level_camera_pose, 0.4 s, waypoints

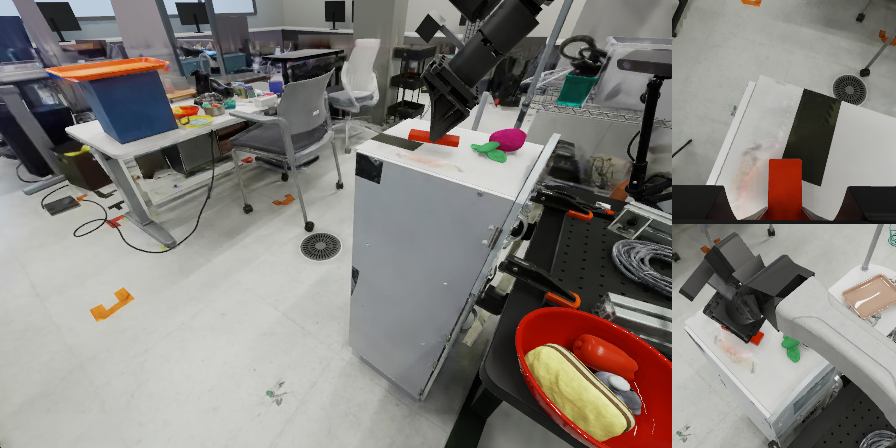R 187 187 499, -53 82 24, 36 -4 93, 25. Camera 226, -1 63 78, 100 1 0
R547547375447582524536496593025

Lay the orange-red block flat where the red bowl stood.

R547552376450582526539495592000
